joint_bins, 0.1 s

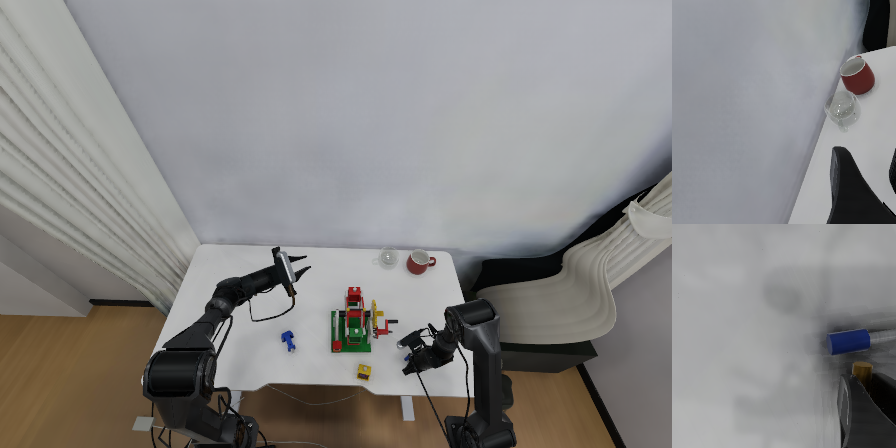R joints 14 129 -28 -7 -17 -8, 230 -238 18, 15 8 -99, 50 -86 1, 9. L joints 3 93 -53 81 -52 -21, 406 143 382, 58 -77 -27, -75 -38 -54, 24. Camera -63 62 1103, 66 -1 -75, 1 -100 2

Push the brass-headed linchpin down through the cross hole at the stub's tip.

123 128 127 113 130 123 0 128 128 128 128 128 128 63
